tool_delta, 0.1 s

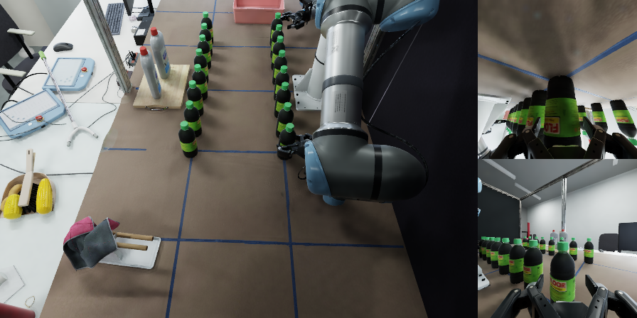R 250 874 1587, -86 4 -50, -50 0 86, 88. L 189 904 736, -49 50 71, -82 0 -57, 88. Camera 993, 0 81 58, 100 0 0

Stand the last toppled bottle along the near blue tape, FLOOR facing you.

R500500500500500500501 L501500497
